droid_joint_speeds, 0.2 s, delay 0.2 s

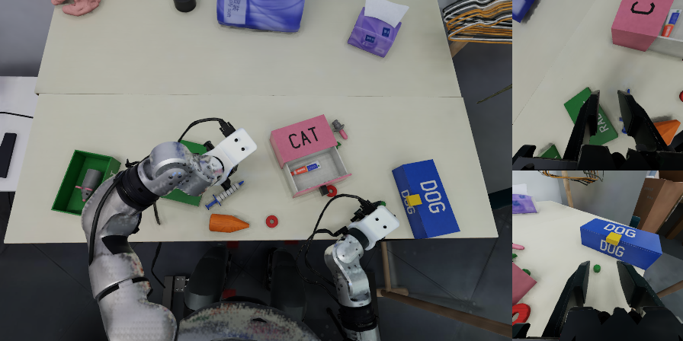R joints 2 -24 12 -24 38 22 -67, 290 -263 55, 70 -63 -34, -65 -76 8, 38. L joints -67 50 -38 -5 -104 83 43, 324 109 111, 50 -17 -85, -60 -77 -20, 26. Camera 146 34 691, 27 2 -96, 19 -98 3

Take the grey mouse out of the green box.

[0.17, -0.21, -0.01, -0.18, 0.12, 0.03, 0.24, 0.53, 0.31, 0.41, 0.27, -0.18, 0.17, 0.00, -0.39, 0.67]
